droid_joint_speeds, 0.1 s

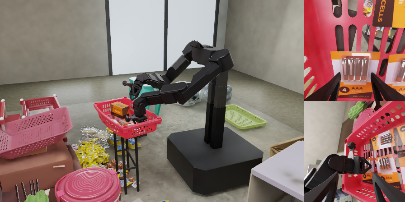R joints -39 18 36 -90 -88 -32 44, 548 -15 181, 49 74 -45, 14 -58 -80, 59. L joints 63 -14 -84 54 89 53 -65, 546 131 8, -2 0 -100, 24 -97 -1, 52. Camera 1013 1695 797, -31 -89 -34, -94 33 0

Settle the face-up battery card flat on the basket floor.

[0.00, 0.00, 0.00, 0.00, 0.00, 0.00, 0.00, 0.40, 0.29, -0.31, -0.07, 0.68, 0.01, 0.38, -0.27, 0.48]
